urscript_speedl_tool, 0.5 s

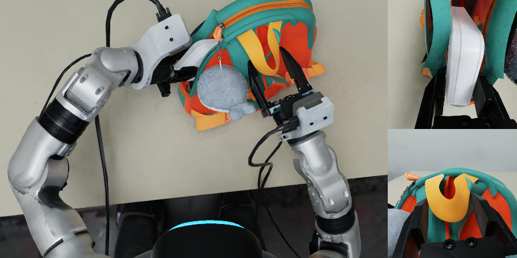R 112 688 222, -42 -14 90, 91 1 42, 48. L -1 766 245, 75 60 26, 42 -12 -90, 29. Camera 914, 0 99 17, 100 0 0

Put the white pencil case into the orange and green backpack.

speedl(in_tool([-0.001, -0.002, 0.000, 0.01, -0.01, 0.00]), a=5) # right
rq_move(236) # right
speedl(in_tool([-0.001, 0.001, -0.027, -0.01, -0.01, 0.00]), a=5) # left
rq_move(120) # left
